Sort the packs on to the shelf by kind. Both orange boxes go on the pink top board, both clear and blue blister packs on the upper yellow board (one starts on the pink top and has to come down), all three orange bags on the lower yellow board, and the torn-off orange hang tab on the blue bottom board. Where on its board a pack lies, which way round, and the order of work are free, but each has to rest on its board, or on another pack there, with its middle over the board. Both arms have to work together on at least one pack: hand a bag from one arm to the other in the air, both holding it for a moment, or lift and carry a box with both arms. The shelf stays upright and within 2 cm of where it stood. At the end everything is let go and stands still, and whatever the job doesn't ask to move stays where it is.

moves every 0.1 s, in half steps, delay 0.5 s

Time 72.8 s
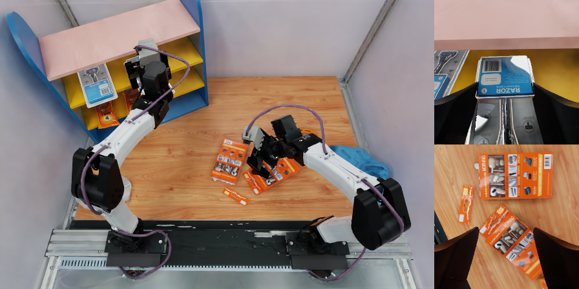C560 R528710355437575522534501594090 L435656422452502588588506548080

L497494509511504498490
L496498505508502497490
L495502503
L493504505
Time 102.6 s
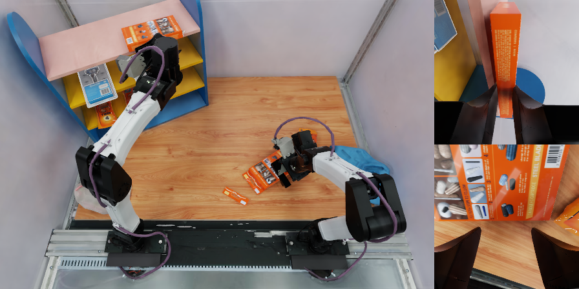C560 R563735350482595526584501555084 L449632424448510585497401510020

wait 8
R495500511 L500502500499500498540
R491500518500498500500 L500502500497500499540
R487502531501486502500 L500502500500500500540
R486502536501476502500 L499484498506500498514
R486500539501462502500 L497470495509500496510
R485498542502454503500 L498470494509500496506
R483498538501448504500 L498470494509500496500
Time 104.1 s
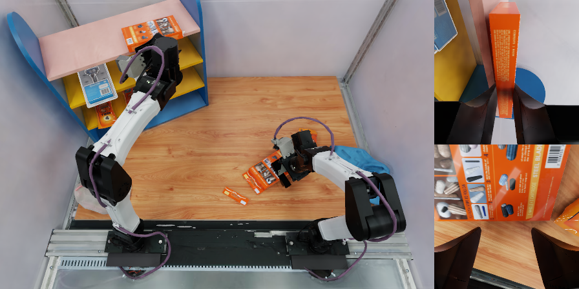C560 R563735351482595526583501555084 L449633424448511584497401511039

R482500534499444506500 L497470495509500496500
R481502525497446507500 L497472495509500496500
R482502520497450507500 L498476494508500497500
R486500507497466507500 L498480494
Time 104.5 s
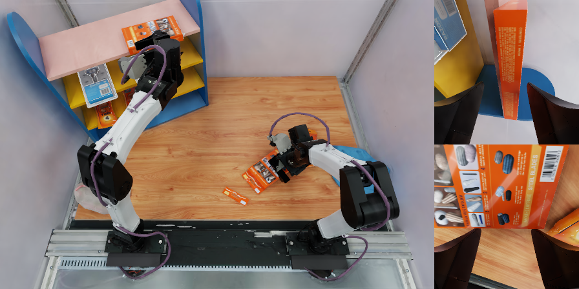C560 R562735357481595524577500564084 L449636425448514584498401515069

R489500498496478505500 L498484494
R498486487497488507500 L498490494
R508474480496494508500 L499494496
R503448469511496534500
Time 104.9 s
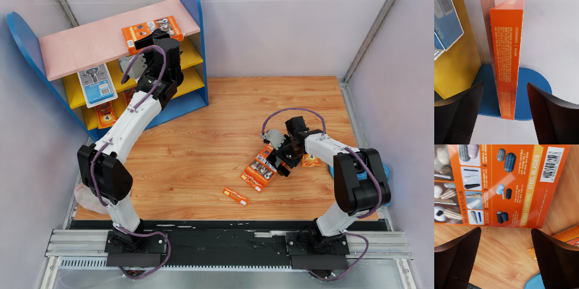C560 R560735363476595519559499581084 L449635425448512585497401513069

R496418462529498560500
R486412459537498569500 L501504502
R472422463536494567500 L501504502
R463456482524490549500 L501504502
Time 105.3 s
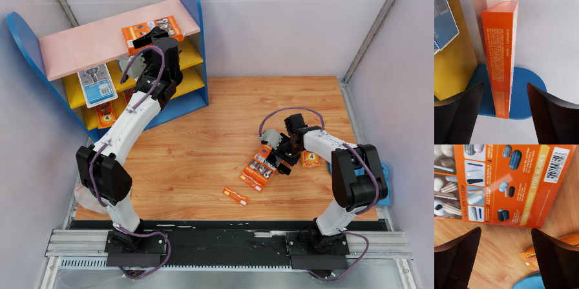C560 R559735364474595516550499587084 L449632424448511585496401510069

R463486484511488534500 L501504502
R470498489505490521500 L501504502
R479500490503494515500 L501504502
R484500491503496512500 L501504502
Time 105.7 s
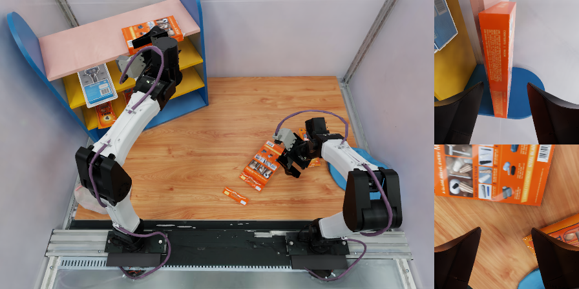C560 R563723360455584531554498584084 L449632424448511585496401510069

R486502490502496511500 L501504502
R489502491501496509500 L501504502
R493496497503498505500
R497494502 L501504502
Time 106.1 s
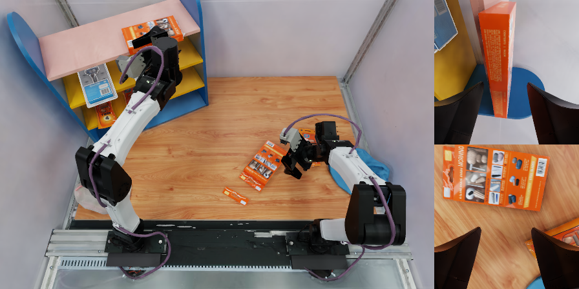C560 R561721359446577532551500586084 L449632424448511585496401510069

R498496501
hold
hold
R503504498
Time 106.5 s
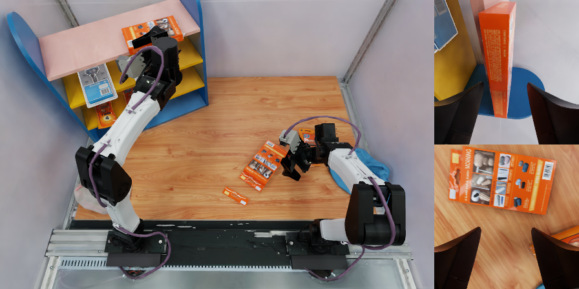C560 R559722358442575531549502587084 L449632424448511585496401510069

R503504498 L501504502
R503504498 L501504502
L501504502
L501506502
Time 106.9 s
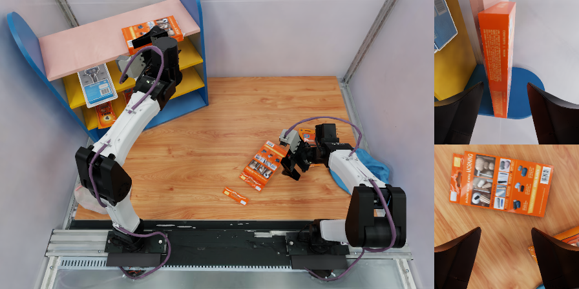C560 R558721358441574532549501587084 L449632424448511585496401510069

L501506502
L501506502
L501506502
L501506502
L501504502
L501504502
L501504502
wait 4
L506500484
L513500469
L525500444
L532500420
L540490392497500502500
L539476376495500503500
L545496382489524522500
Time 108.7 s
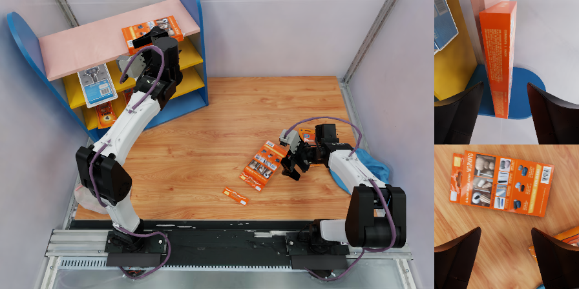C560 R558721358441574532549501587084 L449632424448511585496401510069

L551528395479548544500
L546570415471568564500
L550578434469582572500
L557586442469590575500
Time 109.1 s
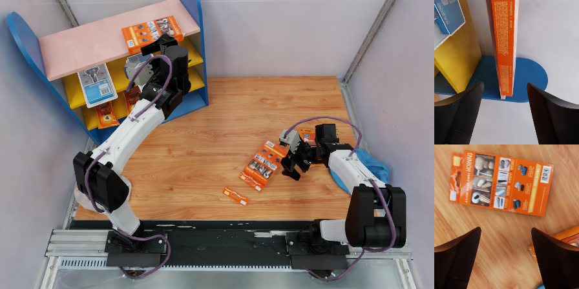C560 R558721358441574533549500587084 L459631412451511586499401512069

L558592443470594576500
L556596440468594578500
L554604434467596579500
L551606429467596579500
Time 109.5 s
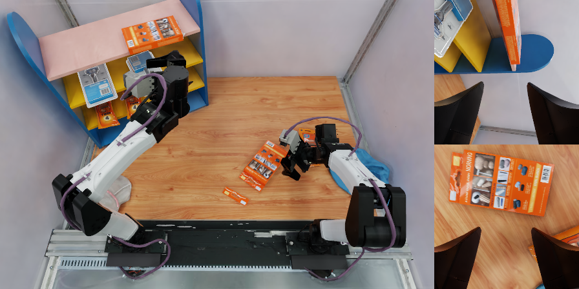C560 R558721358441574532549501587084 L464635398467513594520404520069

L548608426465596577500
L549604423470598574500
L550592424475600570500
L557582427489606561500
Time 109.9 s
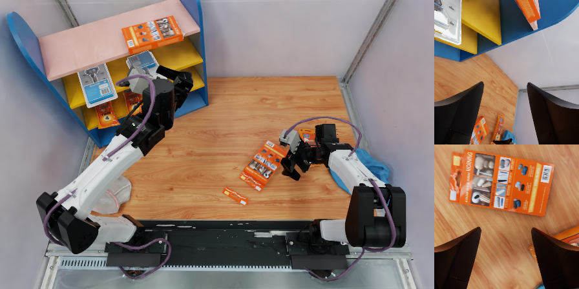C560 R558721358441574532549501587084 L471646390505524597563424516069

L560576428496610551500
L563578423507616539500
L568582419514620527500
L572594414521622512500
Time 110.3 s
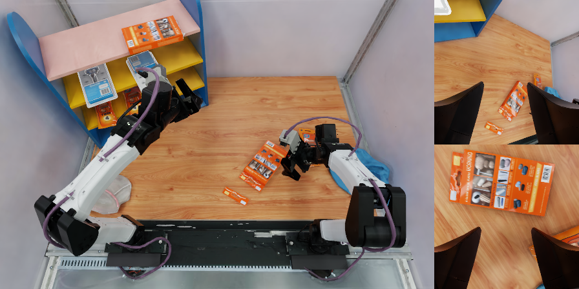C560 R558721358441574532549501587084 L477659382529544585586449497069

L575602412526624502500
L575598415531624486500
L576586416536624471500
L571582413536624461500
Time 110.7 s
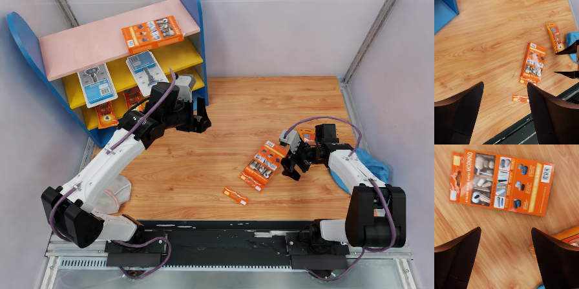C560 R558721358441574532549501587084 L485670373553558562585471456069

L566582409534622455500
L561582405532620451500
L556584401530618448500
L549586406524610450500
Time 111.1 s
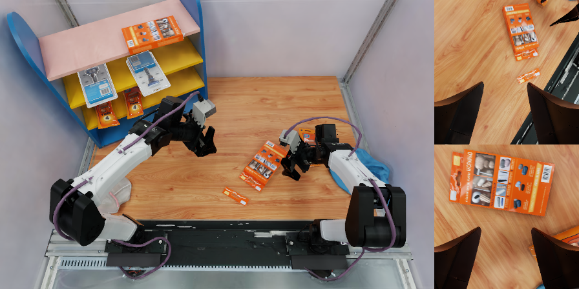C560 R558721358441574532549501587084 L492687360575559529550478416069

L548588407520602452500
L535562435511570463500
L525536459504540471500
L510502472497518478500
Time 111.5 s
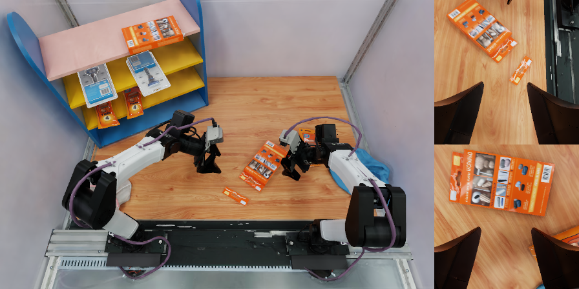C560 R558721358441574532549501587084 L500703350588547490497485401069

L508484480495510482500
L505480482491506487500
L502482482489504488500
L503482483488502489500
